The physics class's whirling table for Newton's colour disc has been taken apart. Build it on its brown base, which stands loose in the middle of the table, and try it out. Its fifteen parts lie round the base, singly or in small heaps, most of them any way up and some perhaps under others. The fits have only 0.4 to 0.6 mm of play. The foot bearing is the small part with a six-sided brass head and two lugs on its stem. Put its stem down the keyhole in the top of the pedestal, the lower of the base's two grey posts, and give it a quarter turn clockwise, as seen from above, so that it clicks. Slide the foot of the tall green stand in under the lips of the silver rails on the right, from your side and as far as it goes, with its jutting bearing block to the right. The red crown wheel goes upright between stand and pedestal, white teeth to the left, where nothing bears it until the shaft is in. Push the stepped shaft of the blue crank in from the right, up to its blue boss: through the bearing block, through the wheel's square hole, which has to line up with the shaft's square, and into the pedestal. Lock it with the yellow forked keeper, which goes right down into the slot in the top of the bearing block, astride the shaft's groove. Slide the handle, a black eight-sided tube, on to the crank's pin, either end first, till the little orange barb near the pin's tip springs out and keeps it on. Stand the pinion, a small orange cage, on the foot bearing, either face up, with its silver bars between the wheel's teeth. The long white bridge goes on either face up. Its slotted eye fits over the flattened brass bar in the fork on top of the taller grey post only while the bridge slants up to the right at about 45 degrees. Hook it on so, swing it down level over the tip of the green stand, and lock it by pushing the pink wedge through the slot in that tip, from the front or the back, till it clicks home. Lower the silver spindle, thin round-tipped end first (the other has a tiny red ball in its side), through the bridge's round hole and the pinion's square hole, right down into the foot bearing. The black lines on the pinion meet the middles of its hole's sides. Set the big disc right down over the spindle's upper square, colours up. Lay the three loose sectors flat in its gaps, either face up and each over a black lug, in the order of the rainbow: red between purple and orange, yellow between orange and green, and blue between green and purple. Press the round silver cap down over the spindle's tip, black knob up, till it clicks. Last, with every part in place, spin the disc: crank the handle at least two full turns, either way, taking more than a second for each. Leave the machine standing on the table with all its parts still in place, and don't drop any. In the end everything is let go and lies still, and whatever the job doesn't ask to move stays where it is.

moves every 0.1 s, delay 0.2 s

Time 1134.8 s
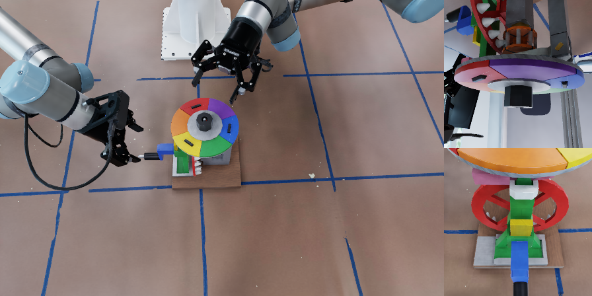C564 R455673332552586500503499400087 L498626338455525414588500453088

done
